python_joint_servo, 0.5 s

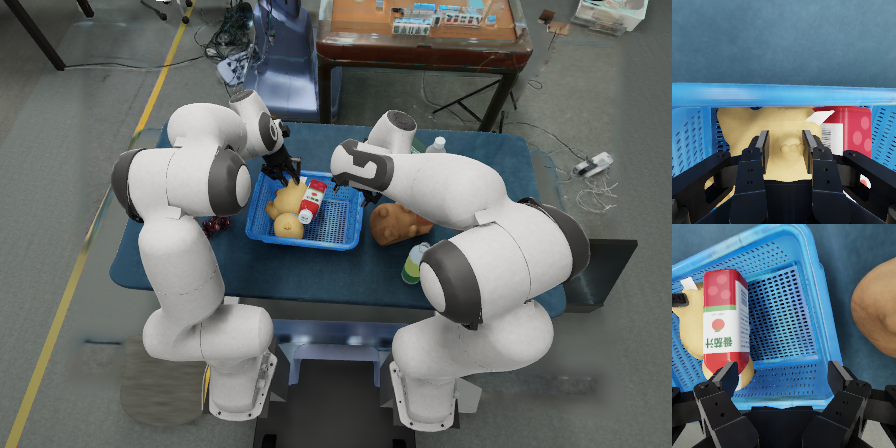R joints 12 -7 10 -143 29 140 -25, 430 -28 202, 0 31 -95, -32 -90 -29, 78. L joints 4 19 -7 -121 -21 131 -34, 538 164 111, -14 -31 -94, 5 -95 30, 29. Camera -171 -18 1136, 48 2 -88, 5 -100 0
right.servo_j([0.213, -0.117, 0.176, -2.494, 0.498, 2.436, -0.443])
right.gripper.move(0.078)
left.servo_j([0.071, 0.336, -0.124, -2.116, -0.371, 2.281, -0.595])
left.gripper.move(0.029)

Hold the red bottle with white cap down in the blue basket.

right.servo_j([0.304, 0.137, 0.279, -2.228, 0.239, 2.434, -0.150])
left.gripper.move(0.000)
